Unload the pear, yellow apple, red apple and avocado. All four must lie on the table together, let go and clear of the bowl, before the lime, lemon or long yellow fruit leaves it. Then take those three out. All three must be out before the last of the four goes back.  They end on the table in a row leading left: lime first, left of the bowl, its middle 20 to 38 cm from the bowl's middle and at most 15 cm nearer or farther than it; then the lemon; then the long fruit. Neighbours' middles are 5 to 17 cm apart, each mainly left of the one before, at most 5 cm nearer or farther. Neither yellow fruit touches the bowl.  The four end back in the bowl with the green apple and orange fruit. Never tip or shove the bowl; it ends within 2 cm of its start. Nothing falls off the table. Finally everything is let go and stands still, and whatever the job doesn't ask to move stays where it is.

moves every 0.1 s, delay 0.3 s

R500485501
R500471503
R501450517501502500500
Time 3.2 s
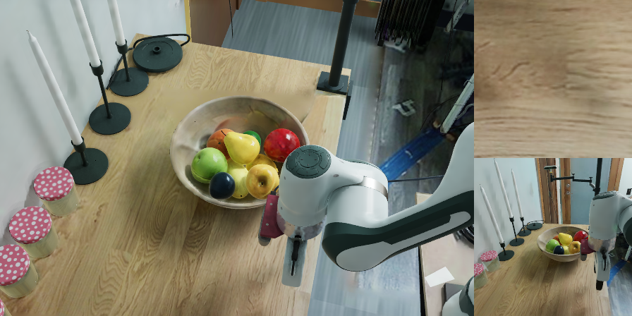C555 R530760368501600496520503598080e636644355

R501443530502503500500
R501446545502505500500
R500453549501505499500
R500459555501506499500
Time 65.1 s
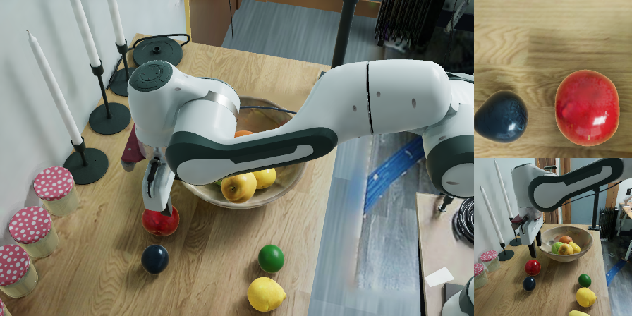C555 R467738397500600500517500599079e586663376

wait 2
R491509502
R481518504
R472537505
R472547505
R484541503
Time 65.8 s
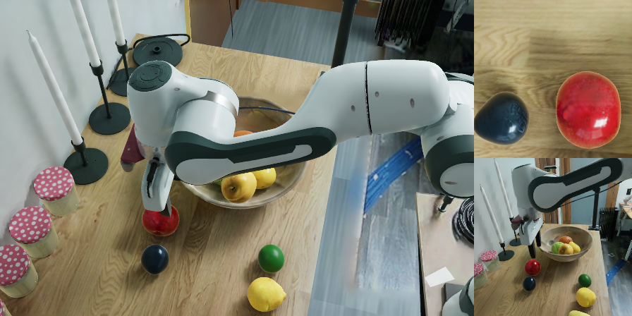C555 R466739397500600499517501599079e584665377

R494529502
R501521501
R500524500
R499521501
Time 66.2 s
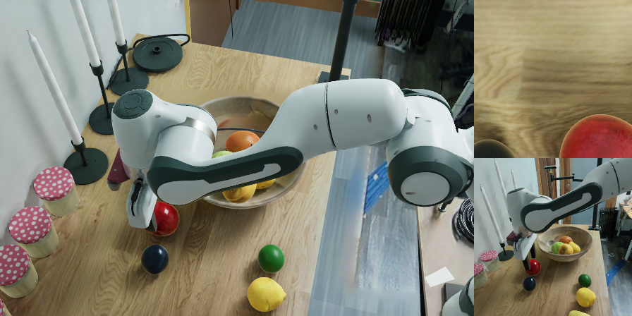C555 R457758398500600499517501599079e575675379

R499514502
R499505501501500500460
R499503501501500500460
R499502501501500500460
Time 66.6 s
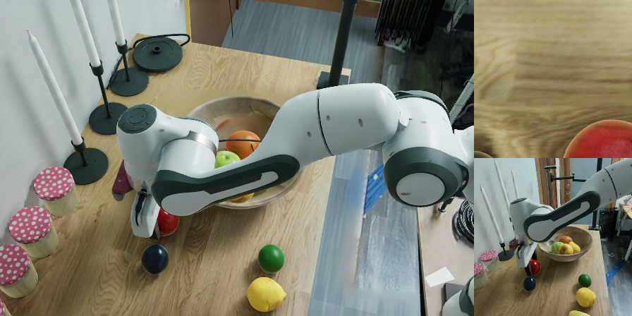C555 R458766398500600499517501599079e574676380

R499502501501500500460
R499502501501500500460
R499502501501500500460
hold
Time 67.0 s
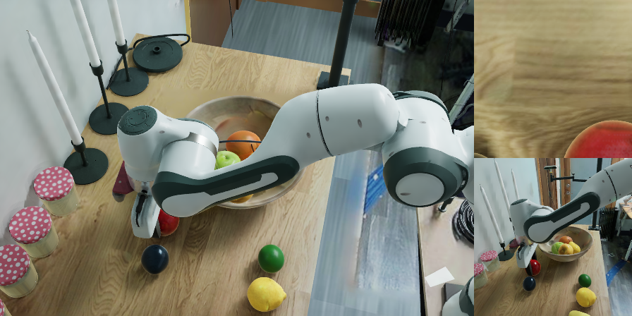C555 R458766398500600499517501599067e574676380

hold
hold
hold
hold
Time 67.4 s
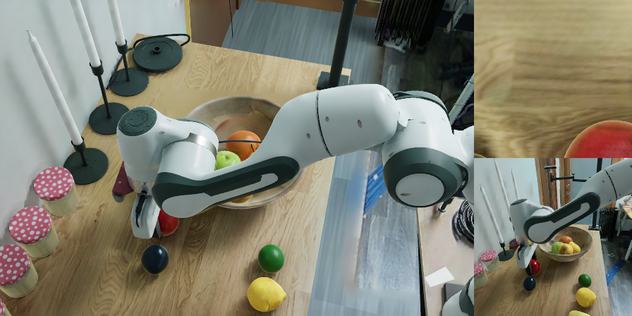C555 R457766398500600500517500599067e574676380

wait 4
R500487500
R500472500
R503445503500486499490
R506430505499473499490
R512434520499465499490
R516446531499459499490
R521465541499458499490
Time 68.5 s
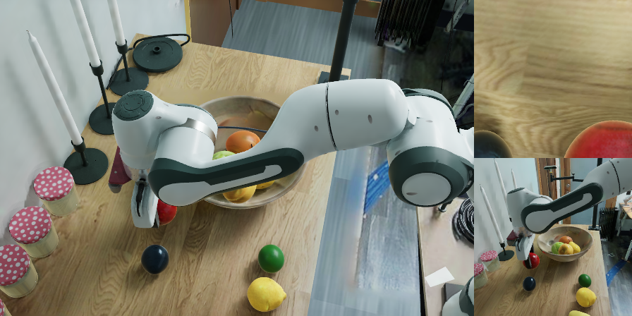C555 R458748400500600501496499600067e576673380

R523473542499458500490
R525485545500458500490
R525491546500457500490
R526497547499457499490
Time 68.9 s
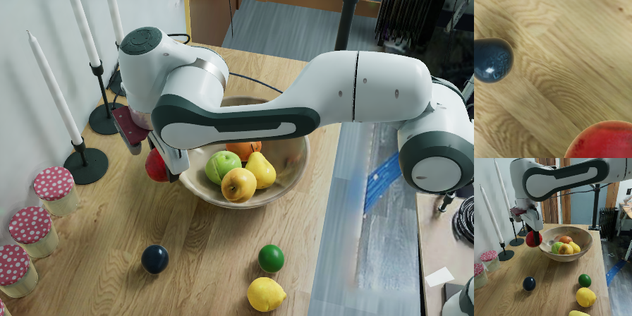C555 R465731416500600500437500577067e581670384

R527499550499457500490
R528499554499460500490
R528499556500463500490
R521498542500475500490
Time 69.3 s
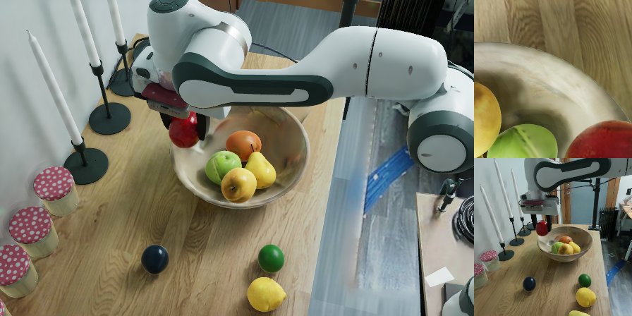C555 R475729435500600500405500531067e586669390

R514497527499486500490
R506496508500493500490
R502497501
R500498497
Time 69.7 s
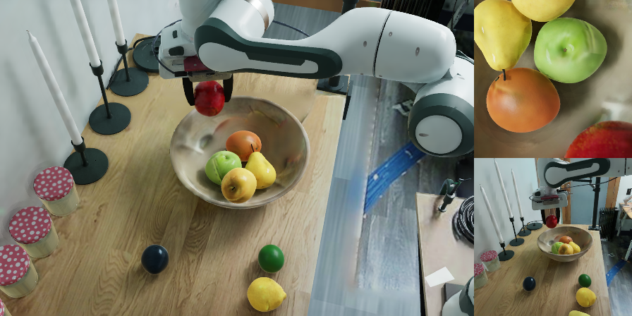C555 R485730456500600500401500486067e590671398

R501497498
R501497499
R501497499
R501498498
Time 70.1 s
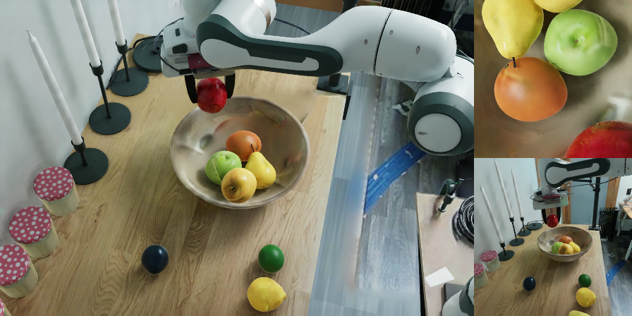C555 R486730458500600500402500482067e590671398

R501499499
hold
hold
hold
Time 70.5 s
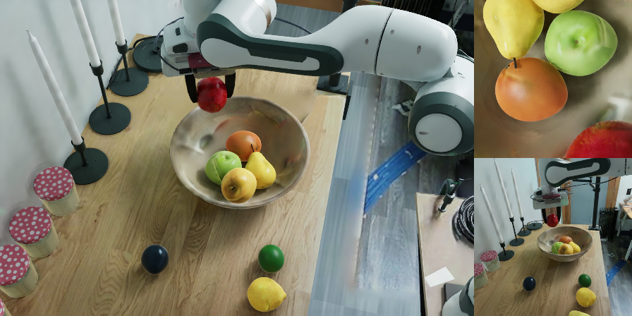C555 R486730458500600500402500482067e590671398

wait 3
R499511493500497500490
R498523487500493500490
R497539481500489500490
R498545479500486500490
R499539487500492501490
R500529495
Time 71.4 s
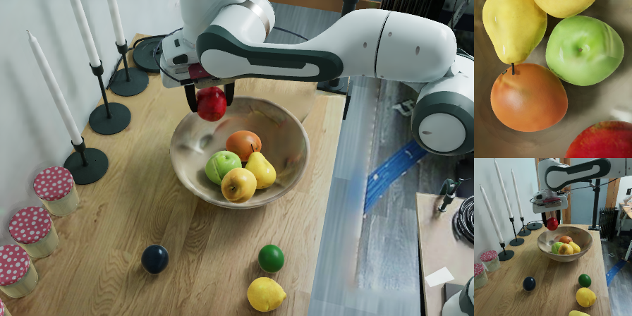C555 R485736454501600499403500474067e591670398

R501516501501501500514
R500512499501500500513
R498506500501500500510
R500503501
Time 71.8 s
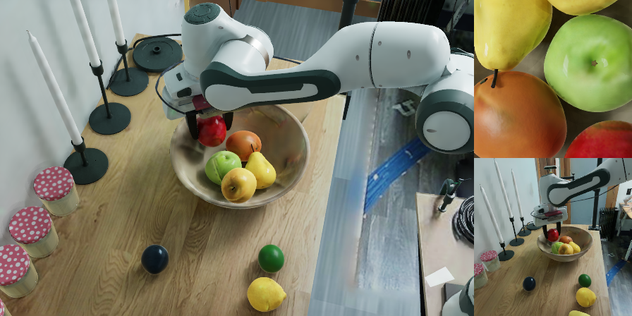C555 R485752449500600499406500465069e592669398

hold
hold
hold
R500486501
